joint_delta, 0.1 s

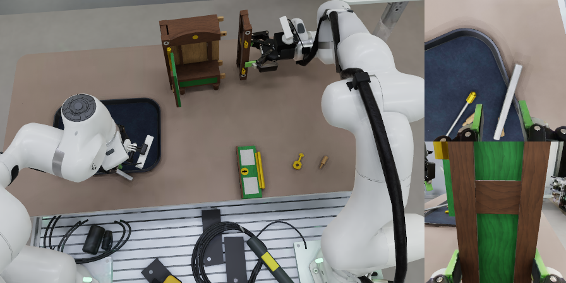R joints 4 39 -8 -96 89 81 -136, 629 -172 121, -8 100 0, 100 8 1, 73. L joints -13 -38 -22 -158 -13 128 84, 304 213 115, 10 -2 -99, -95 31 -10, 38. Camera -163 -29 1156, 43 -2 -90, -8 -100 -1

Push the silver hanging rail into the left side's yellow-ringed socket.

R501500500500500499501460 L500503487493531502515499
